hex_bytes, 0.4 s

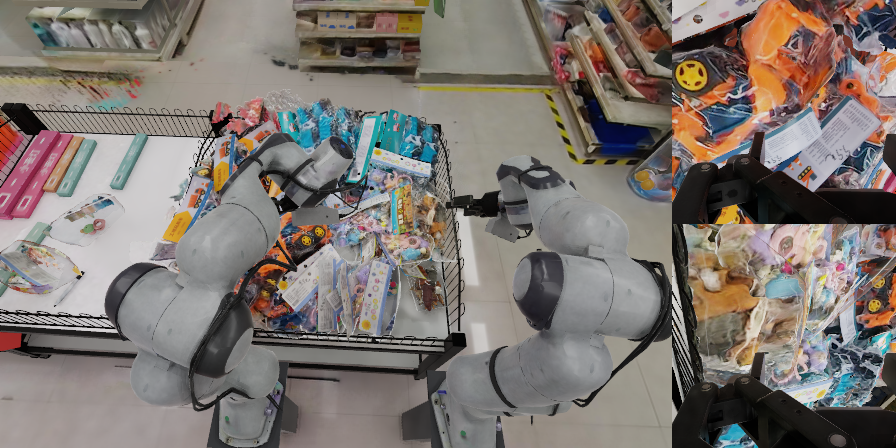R 375 994 642, -59 73 34, -79 -60 -8, 88. L -168 913 558, -51 86 -3, -80 -49 -34, 88. Camera 1343, -1 86 51, 100 1 0

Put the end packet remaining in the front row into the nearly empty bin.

8008008008008008000178E85836DD8C27DF89D000
